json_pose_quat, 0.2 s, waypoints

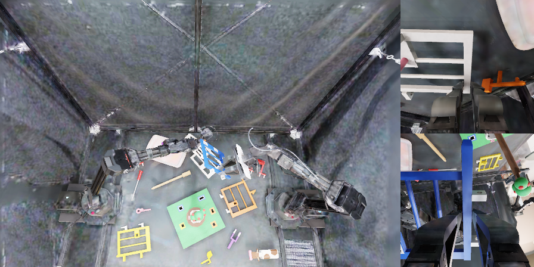R 92 -107 313, -26 76 -59, -96 -17 20, 12. L 300 -37 54, 31 -37 -88, 74 67 -1, 9. Camera -197 -1 1249, 44 -2 -90, 2 -100 3
{"right": {"position": [0.092, -0.107, 0.313], "rotation": [0.214, -0.653, 0.608, 0.398], "gripper": 0.012}, "left": {"position": [0.300, -0.037, 0.054], "rotation": [0.225, 0.392, 0.886, -0.107], "gripper": 0.009}}

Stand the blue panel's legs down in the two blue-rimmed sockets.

{"right": {"position": [0.094, -0.103, 0.317], "rotation": [0.219, -0.647, 0.609, 0.403], "gripper": 0.000}, "left": {"position": [0.295, -0.038, 0.042], "rotation": [0.218, 0.394, 0.887, -0.104], "gripper": 0.000}}
